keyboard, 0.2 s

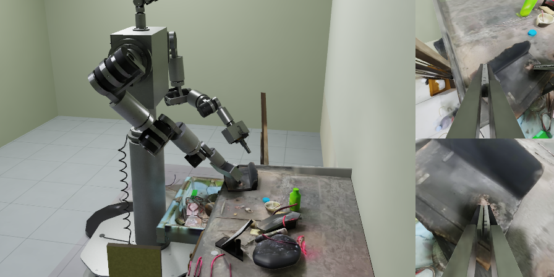R 144 888 1846, 53 75 40, 61 -1 -79, 3. L 202 795 2000, 55 74 -38, -58 0 -82, 0. Camera 922, 0 34 94, 100 0 0

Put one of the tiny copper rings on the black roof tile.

R> f1 w2 e1 x3
